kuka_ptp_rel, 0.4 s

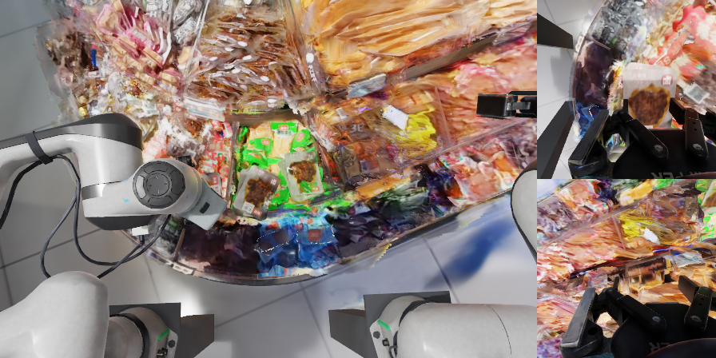R joints -3 -64 -9 -159 -5 126 -7, 349 -370 1295, 50 0 -87, 1 100 1, 88. L joints -94 -75 87 -167 97 105 0, 316 164 969, 23 2 -97, 97 10 23, 65. Camera 78 9 1852, 28 -1 -96, -4 -100 0

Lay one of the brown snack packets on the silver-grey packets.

L: PTP_REL {A1 0.01, A2 -0.42, A3 0.16, A4 -0.10, A5 0.41, A6 -0.36, A7 -0.03}
L: GRIP(64.7)
